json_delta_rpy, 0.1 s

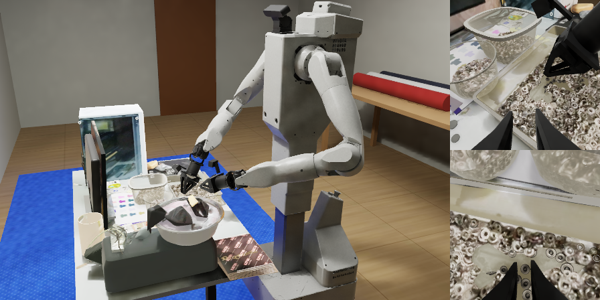R 563 -50 32, 52 29 -80, 26 -95 -17, 13. L 509 101 122, 58 -73 -36, -80 -60 -7, 21. Base. Camera 985 1687 893, -32 -88 -34, -94 34 0

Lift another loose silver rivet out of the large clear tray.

{"right": {"position": {"x": -0.4, "y": -0.6, "z": -2.1}, "grip": 0.16}, "left": {"grip": 0.24}}
